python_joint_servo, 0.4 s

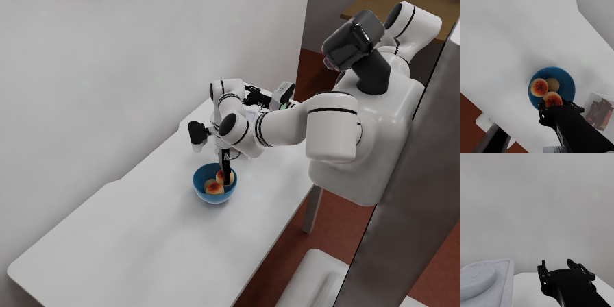R joints 26 121 3 7 -73 -67 -3, 505 -290 155, 100 -1 -3, -1 -100 6, 62. L joints -69 -121 -70 -43 -42 82 88, 348 50 91, -1 0 -100, 73 -68 -1, 50. Camera -136 744 1006, 40 -60 -70, -83 -56 0
right.servo_j([0.461, 2.107, 0.048, 0.121, -1.280, -1.176, -0.046])
right.gripper.move(0.062)
left.servo_j([-1.211, -2.120, -1.214, -0.753, -0.740, 1.435, 1.542])
left.gripper.move(0.050)

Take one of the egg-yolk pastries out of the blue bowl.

left.servo_j([-1.192, -2.071, -1.128, -1.011, -0.802, 1.528, 1.364])
left.gripper.move(0.043)
